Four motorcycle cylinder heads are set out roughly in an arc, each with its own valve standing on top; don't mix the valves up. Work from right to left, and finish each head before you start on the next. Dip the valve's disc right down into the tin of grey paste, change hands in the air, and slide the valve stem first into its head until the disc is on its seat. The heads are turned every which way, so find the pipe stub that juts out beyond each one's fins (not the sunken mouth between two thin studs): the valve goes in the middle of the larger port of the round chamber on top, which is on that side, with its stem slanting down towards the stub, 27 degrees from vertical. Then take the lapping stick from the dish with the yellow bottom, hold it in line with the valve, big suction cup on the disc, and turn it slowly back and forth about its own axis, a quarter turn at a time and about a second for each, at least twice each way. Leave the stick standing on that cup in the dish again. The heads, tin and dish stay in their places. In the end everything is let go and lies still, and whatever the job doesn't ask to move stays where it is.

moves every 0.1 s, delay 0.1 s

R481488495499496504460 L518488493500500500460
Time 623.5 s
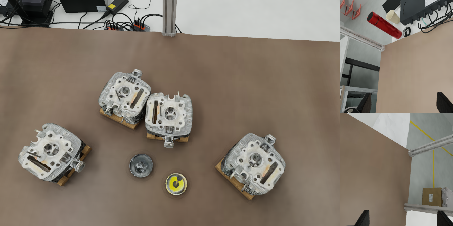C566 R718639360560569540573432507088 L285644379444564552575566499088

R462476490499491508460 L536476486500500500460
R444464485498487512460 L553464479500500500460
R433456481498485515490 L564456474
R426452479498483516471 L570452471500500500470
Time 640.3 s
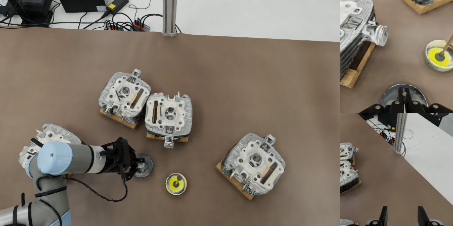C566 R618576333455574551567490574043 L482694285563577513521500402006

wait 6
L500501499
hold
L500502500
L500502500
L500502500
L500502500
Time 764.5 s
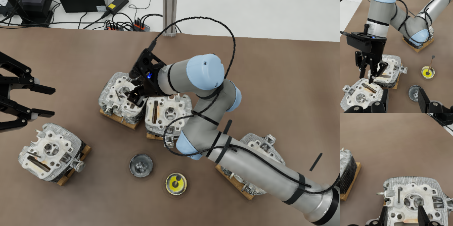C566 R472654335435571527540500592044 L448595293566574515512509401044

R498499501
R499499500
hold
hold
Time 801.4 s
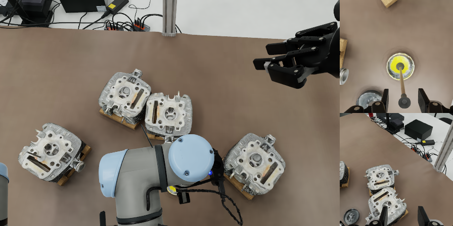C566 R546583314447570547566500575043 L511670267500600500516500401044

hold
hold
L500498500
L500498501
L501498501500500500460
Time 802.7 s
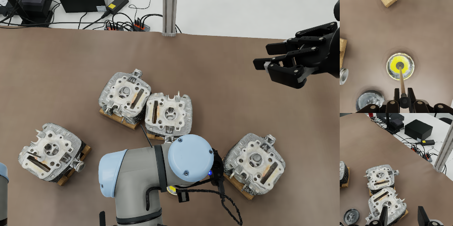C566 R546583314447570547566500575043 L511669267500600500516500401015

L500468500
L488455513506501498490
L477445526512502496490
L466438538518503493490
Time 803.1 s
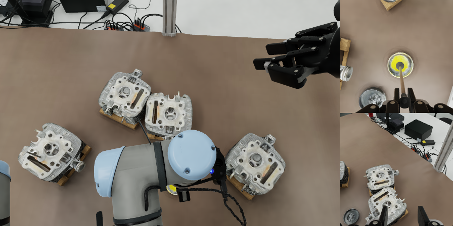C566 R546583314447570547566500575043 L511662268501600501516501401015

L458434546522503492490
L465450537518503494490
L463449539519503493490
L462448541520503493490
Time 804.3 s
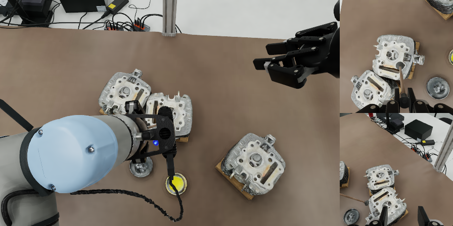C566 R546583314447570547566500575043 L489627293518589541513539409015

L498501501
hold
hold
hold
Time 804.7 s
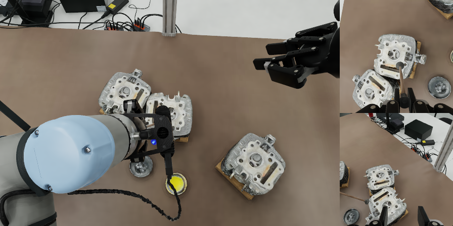C566 R546583314447570547566500575043 L489627293518589542513540409015

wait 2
L495505508
L480516530
L456528560
L428537589
L435531578
L417530587
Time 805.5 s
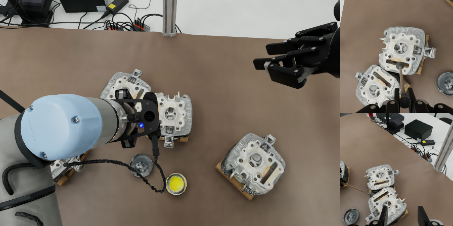C566 R546583314447570547566500575043 L478634308518589541513540409015

L411525583
L418520571
L438513551
L460508532
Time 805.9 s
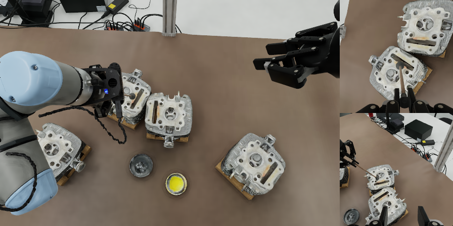C566 R546583314447570547566500575043 L459640326518589541513540409015

L478504517
L489502508
L495500504
L498500502
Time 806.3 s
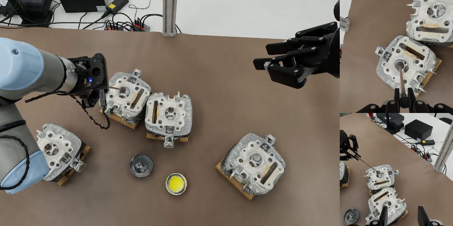C566 R546583314447570547566500575043 L454641330518589541513540409015

hold
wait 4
L501503501
L502507503
L503511505500500501490
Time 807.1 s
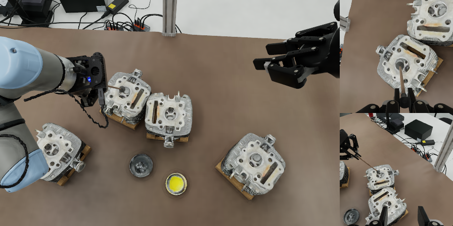C566 R546583314447570547566500575043 L453641331518589541513540409015

L503514506
L503512505
L504511505
L504511504500500501490
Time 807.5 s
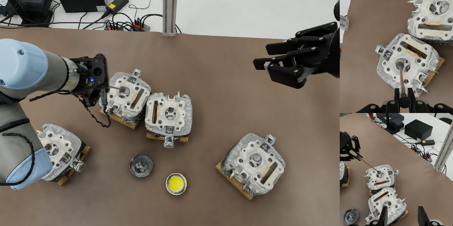C566 R546583314447570547566500575043 L454644332517589541513540409015

L504509504
L504508503
L504507503
L503506502
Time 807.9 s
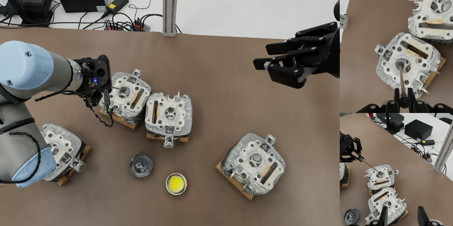C566 R546583314447570547566500575043 L454646333516590541513540409015

L503506502
L503505502
L503505502
L503505502
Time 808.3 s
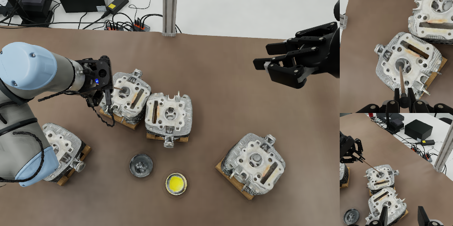C566 R546583314447570547566500575043 L454648334516590541513540409015

L503505502
L503505502
L503505502
L503505502
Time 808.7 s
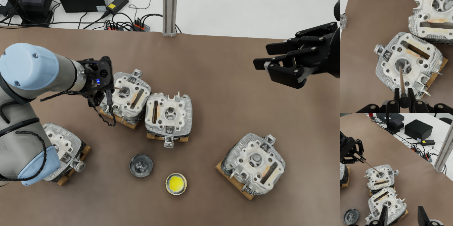C566 R546583314447570547566500575043 L454649335516590541512540409015

L503505502
L503504501
L503504501
L503504501
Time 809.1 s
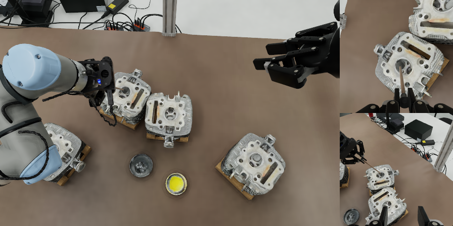C566 R546583314447570547566500575043 L455650335516590541512540409015

L503503501
L503503501
L503503501
L503503501
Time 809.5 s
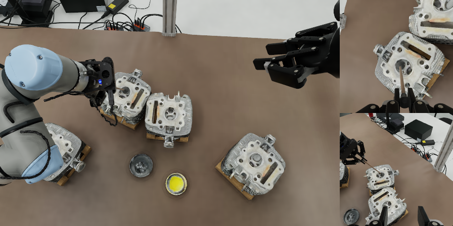C566 R546583314447570547566500575043 L455651335516590541512540409015

L503503501
L503503501
L503503501
L503503501
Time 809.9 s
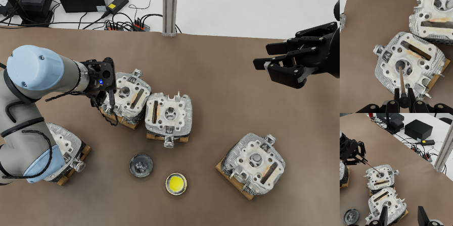C566 R546583314447570547566500575043 L455652336516590541512540409015

L503503501
L502503500
L502502500
L502502500
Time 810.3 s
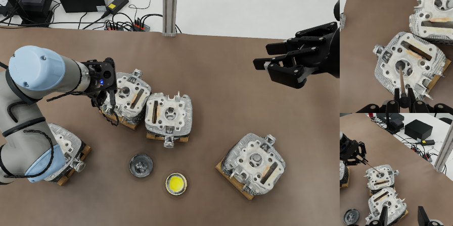C566 R546583314447570547566500575043 L455652336516590541512540409015

L502502500
L502501500
L502501500
hold
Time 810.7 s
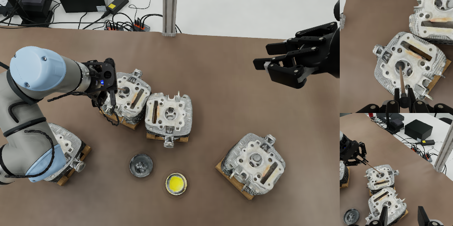C566 R546583314447570547566500575043 L456653336516590541512540409015

hold
hold
hold
hold
hold
hold
L500501500
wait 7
L500501500
L500502501
L500502501
L500502501
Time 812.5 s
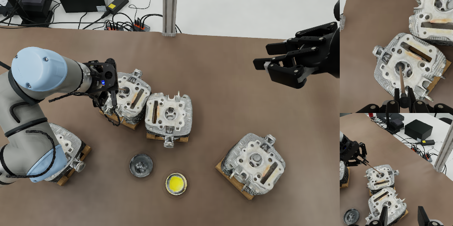C566 R546583314447570547566500575043 L456653336516589542512540409015

L499502501
L498502500
L498502500
L498502500
L498502500
L498502500
L498502500498491497490
L498501500497483493490
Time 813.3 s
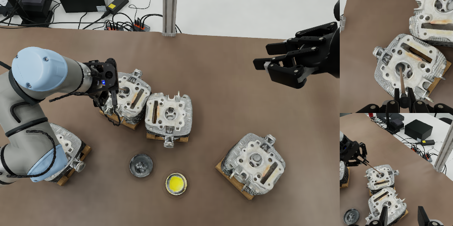C566 R546583314447570547566500575043 L457653337517589542513540409015

L498501499493468486490
L498501499491455480490
L498501499488443474490
L497501500486435470490
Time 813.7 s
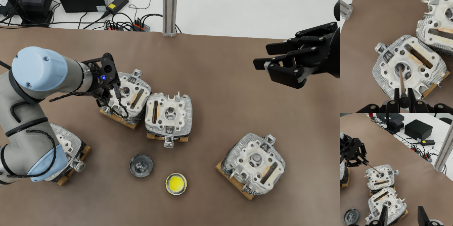C566 R546583314447570547566500575043 L457653336517589541536533413015

L497501501485430468490
L498501501485428467490
L497501501485428467490
L497501501486430468490
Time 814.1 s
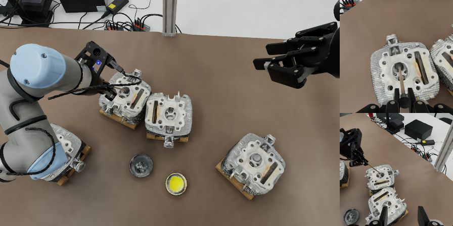C566 R546583314447570547566500575043 L457653336517590540587505452015

L497501501487438472490
L497501501489446475490
L497501501494470487490
L497501501498492497490
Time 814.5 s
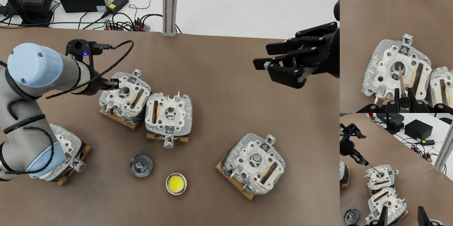C566 R546583314447570547566500575043 L457653336518590540598480500015

L497501501504518509490
L497501501508538518490
L497501501511553525490
L498501501513563530490
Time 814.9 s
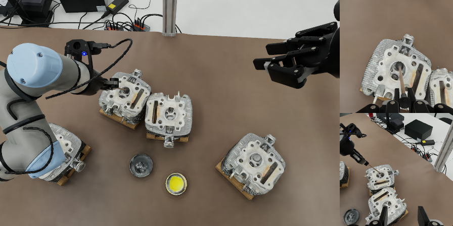C566 R546583314447570547566500575043 L456653336518590540598488483015

L498501501514569533490
L499501500514572534490
L499501500514571534490
L499501500514570534490
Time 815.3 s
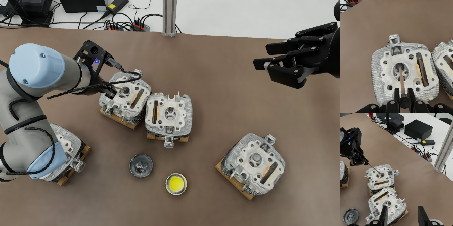C566 R546583314447570547566500575043 L456653337517590540572517433015

L499500500512561530490
L499501500511553526490
L499501500506529514490
L499500499502508504490
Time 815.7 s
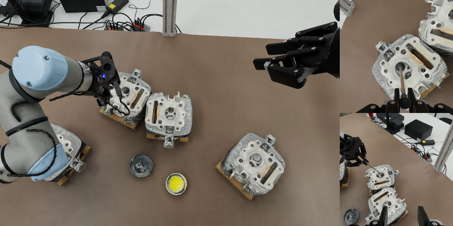C566 R546583314447570547566500575043 L456653337516590542526537411015

L499500499496482491490
L499500499492462482490
L499500499489446475490
L498500500487437471490
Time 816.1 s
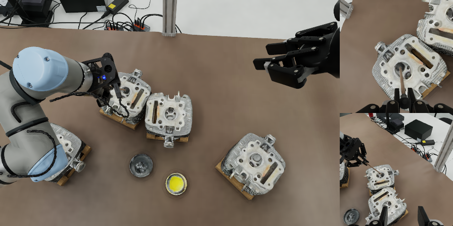C566 R546583314447570547566500575043 L457654336516590541543531415015

L498500501486431468490
L498500501485428467490
L498500501485428467490
L498500501486429467490
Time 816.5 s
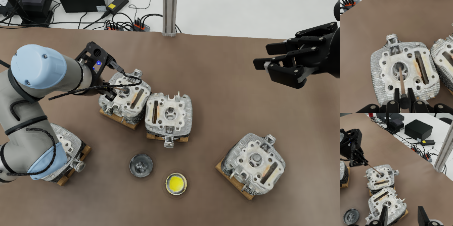C566 R546583314447570547566500575043 L457653336517590540587505452015

L498500501488438471490
L498500501489446475490
L497500501494471486490
L497500501498492497490
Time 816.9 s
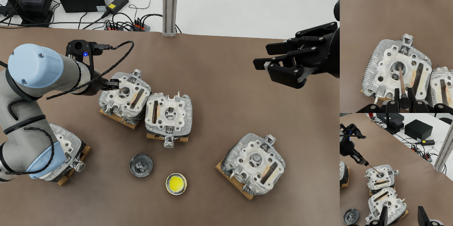C566 R546583314447570547566500575043 L457653336518590540598480500015

L497500501504518509490
L497500501508538518490
L498500502511553525490
L498500501513563530490
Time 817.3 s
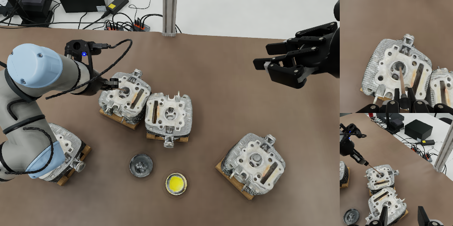C566 R546583314447570547566500575043 L456654336518590540598485488015

L499500501514569533490
L499500500514572534490
L499500500514571534490
L499500500514570533490
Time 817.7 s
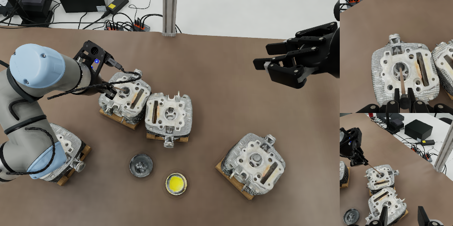C566 R546583314447570547566500575043 L456654336517590540577513438015

L500500500512562529490
L500500500511554525490
L500500500506529514490
L500500500502508504490
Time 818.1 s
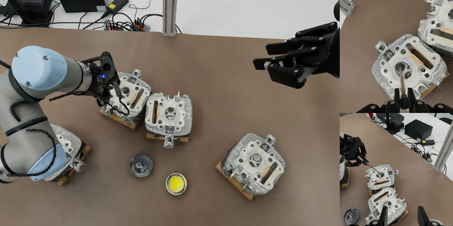C566 R546583314447570547566500575043 L456654337516590541525537410015

L499500500496481492490
L499500500492462483490
L499500500489446475490
L499500500487436471490
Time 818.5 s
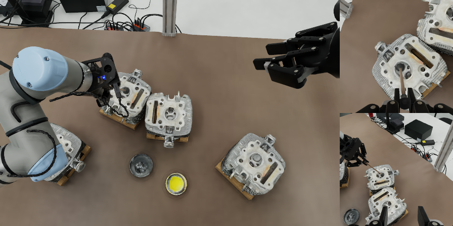C566 R546583314447570547566500575043 L456654336516590541542531415015

L499500501486431468490
L499500501486428467490
L499500501486428467490
L498500501486430467490
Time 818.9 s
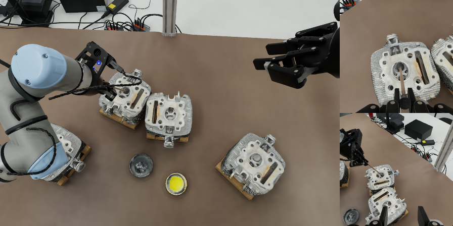C566 R546583314447570547566500575043 L457654336517590540587505452015

L498500501487438471490
L497500501489446475490
L497500501494470486490
L497500501498492496490
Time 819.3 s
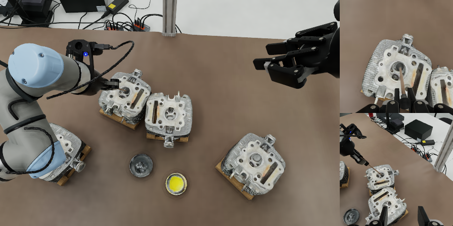C566 R546583314447570547566500575043 L457654336518590540598480500015

L497500501504518509490
L497500501508538518490
L498500501511554526490
L498500501513563530490
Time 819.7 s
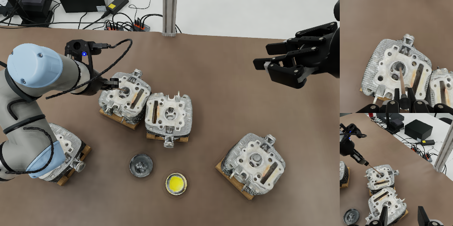C566 R546583314447570547566500575043 L456654336518590540598485488015

L499500501514569533490
L499500500514572534490
L499500500514571534490
L499500500514570533490
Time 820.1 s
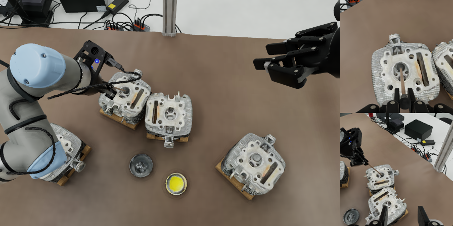C566 R546583314447570547566500575043 L456654337517590540572517433015

L499500500512561529490
L500500500511553525490
L500500500508537518490
L500500500505524511490
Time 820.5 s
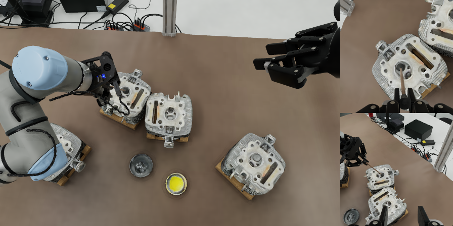C566 R546583314447570547566500575043 L456654337516590541530535412015

L500500499503513506490
L499500499501507503490
L499500499500503502490
hold
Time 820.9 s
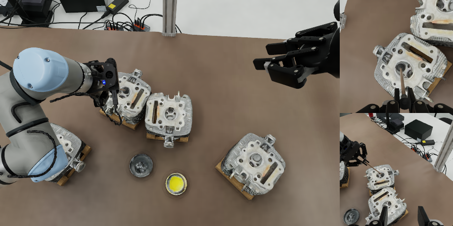C566 R546583314447570547566500575043 L456654337516589542513540409015

hold
hold
hold
hold
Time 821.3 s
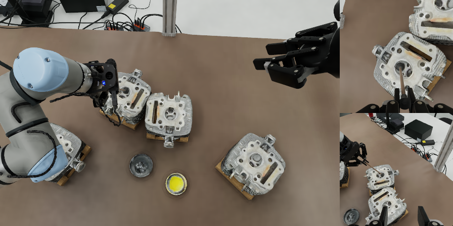C566 R546583314447570547566500575043 L456654336516590541512540409015

hold
L499494498
L498489496
L496476490
L494465486
L505458474494499502490
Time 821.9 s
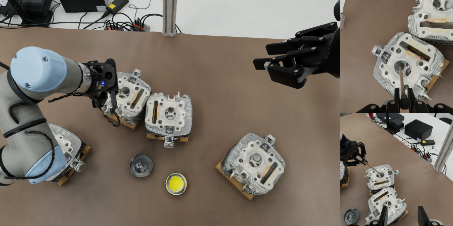C566 R546583314447570547566500575043 L456651335516590541512540409015

L518455464488498504490
L531453455482497507490
L540451449478497508490
L544451446476497509490
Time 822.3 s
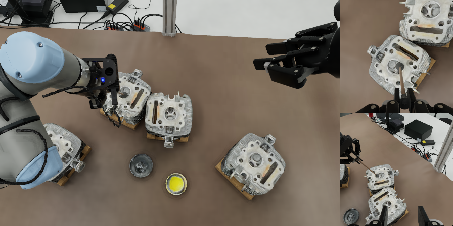C566 R546583314447570547566500575043 L460641326511594532512530405015

L547450444475496510490
L548450443475496510490
L548450443475496510490
L537462456481497508490
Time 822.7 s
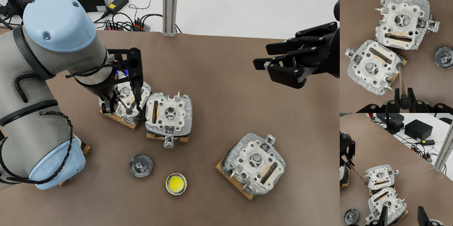C566 R546583314447570547566500575043 L471629313502599511513511401015

L526473469487498505490
L515484482492499503490
L508491491496499501490
L504495496
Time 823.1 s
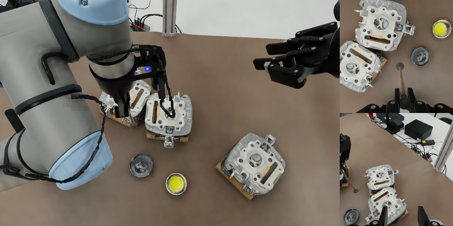C566 R546583314447570547566500575043 L477623305498600501514501401015

L502497499
L501498500
hold
hold
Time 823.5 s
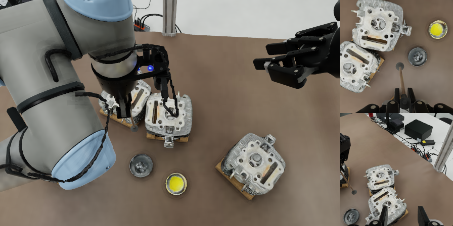C566 R546583314447570547566500575043 L478622304498600499515500401015

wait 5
L507509494
L527530477500501501490
L555557451
L581582421
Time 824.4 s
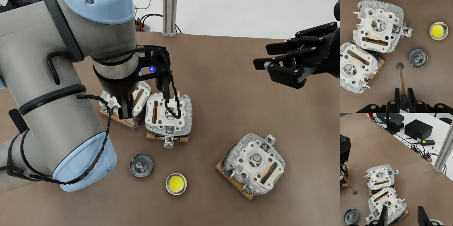C566 R546583314447570547566500575043 L481626302498600500515501401015

L571571429
L580576411
L559554431
L561554422
